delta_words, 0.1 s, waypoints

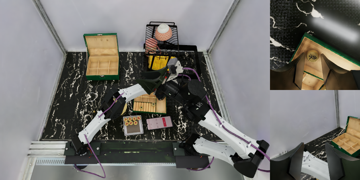R 20 523 367, -83 -27 49, 44 22 87, 45. L 162 927 492, 46 86 21, 41 0 -91, 32. Camera 950, -1 86 51, 100 1 0

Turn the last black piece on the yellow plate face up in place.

R right 0 tipaway 0 open 1 L left 2 up 51 tipleft 1 close 1
